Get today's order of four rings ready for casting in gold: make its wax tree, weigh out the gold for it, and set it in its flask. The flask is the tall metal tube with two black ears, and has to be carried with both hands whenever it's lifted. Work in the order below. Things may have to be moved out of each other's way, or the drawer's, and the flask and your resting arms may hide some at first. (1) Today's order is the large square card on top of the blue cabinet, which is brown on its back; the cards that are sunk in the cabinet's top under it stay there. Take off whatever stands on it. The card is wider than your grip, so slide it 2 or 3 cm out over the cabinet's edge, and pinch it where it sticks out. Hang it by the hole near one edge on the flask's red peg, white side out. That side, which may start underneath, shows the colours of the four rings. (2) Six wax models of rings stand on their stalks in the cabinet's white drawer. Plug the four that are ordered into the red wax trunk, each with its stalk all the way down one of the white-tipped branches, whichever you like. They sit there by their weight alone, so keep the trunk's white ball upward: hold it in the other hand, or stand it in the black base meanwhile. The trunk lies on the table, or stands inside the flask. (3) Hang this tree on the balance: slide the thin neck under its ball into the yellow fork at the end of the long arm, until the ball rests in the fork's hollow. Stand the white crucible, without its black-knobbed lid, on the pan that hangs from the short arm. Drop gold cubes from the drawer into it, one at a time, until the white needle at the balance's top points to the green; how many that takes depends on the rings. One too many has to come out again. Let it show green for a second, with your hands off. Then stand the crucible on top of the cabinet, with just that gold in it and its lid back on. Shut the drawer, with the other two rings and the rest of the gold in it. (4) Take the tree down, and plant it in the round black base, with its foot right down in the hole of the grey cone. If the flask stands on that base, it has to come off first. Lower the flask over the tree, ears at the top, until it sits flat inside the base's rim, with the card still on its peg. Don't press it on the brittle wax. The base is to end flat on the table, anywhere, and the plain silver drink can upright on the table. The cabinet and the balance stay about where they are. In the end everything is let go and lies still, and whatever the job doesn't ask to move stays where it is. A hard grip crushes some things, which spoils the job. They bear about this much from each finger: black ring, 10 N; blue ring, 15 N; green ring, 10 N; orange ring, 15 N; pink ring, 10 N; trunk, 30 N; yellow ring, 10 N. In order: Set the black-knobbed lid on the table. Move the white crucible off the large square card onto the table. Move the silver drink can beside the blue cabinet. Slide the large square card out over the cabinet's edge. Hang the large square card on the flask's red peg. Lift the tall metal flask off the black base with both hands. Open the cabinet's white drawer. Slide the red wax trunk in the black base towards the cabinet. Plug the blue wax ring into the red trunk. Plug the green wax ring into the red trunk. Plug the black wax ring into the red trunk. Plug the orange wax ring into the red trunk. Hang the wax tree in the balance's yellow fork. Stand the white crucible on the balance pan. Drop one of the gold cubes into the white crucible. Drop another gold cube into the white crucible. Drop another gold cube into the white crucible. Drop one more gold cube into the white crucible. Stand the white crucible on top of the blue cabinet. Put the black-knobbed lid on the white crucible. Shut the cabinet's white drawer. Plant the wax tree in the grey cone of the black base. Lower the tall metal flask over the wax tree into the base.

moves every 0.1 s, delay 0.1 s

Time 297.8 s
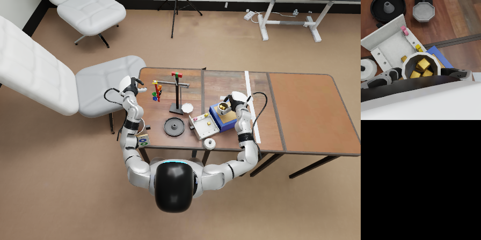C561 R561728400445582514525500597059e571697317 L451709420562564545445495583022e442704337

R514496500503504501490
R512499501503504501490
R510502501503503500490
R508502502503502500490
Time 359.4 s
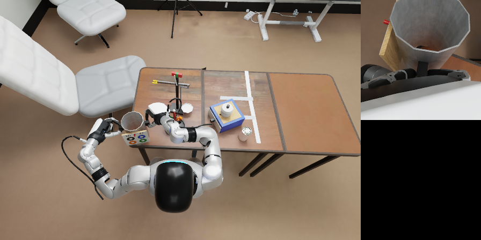C561 R459722371440578480464497593016e530696342 L425724364585546525473498596016e427720289

hold
R503489501 L504488501
R505478501501501501490 L507476502501501501490
R507470499 L509468502
R509470499499502501490 L510468501
R509470499 L510467501500501501490
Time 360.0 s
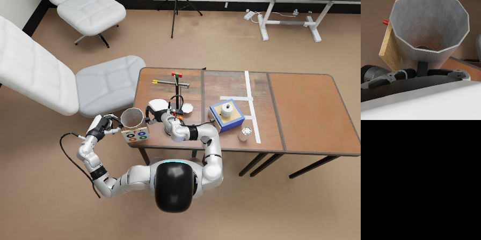C561 R461714372439578483466494594016e531691342 L426715365585546526473496596016e425717290

R509470499499501501490 L509467501500501502490
R509470499499501501490 L509467502
R509471498498501501490 L510469501499502501490
R511471499498502501490 L511469503
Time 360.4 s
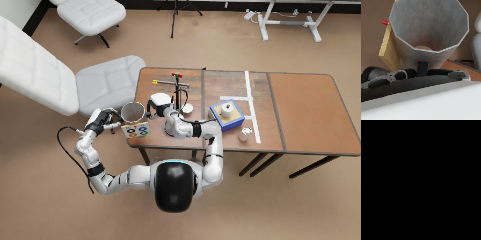C561 R464702372438577485467492594016e533683342 L429703366585547525474495596016e421712293

R513471501498502501490 L512470504
R513472501497502500490 L514471505499502500490
R515473503497503500490 L514472506
R515473503497503500490 L514472507
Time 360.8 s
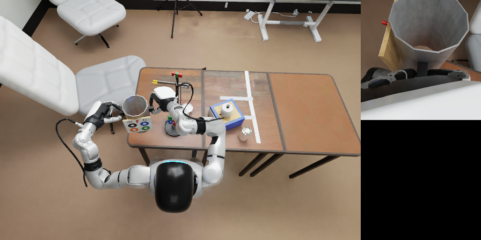C561 R468690373436576488471491595016e536674341 L434691368584548524476494597016e418704297

R515474502497502500490 L514474507498502499490
R516473503497503500490 L514473507
R514474502497502499490 L514474507498502499490
R516479504496503499490 L514478508498502499490
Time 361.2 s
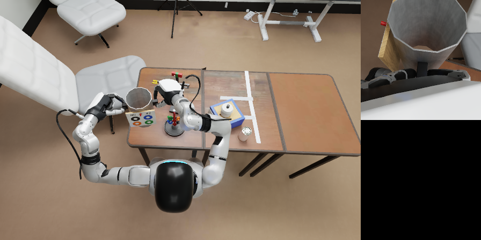C561 R474679375435576491475490596016e539667338 L440679370585548523478493597016e416694301

R516485504496503499490 L514485509497502499490
R520493505496504499490 L518494511497503499490
R523497507497504500490 L521499512497503499490
R526502508497505500490 L524501514499503499490
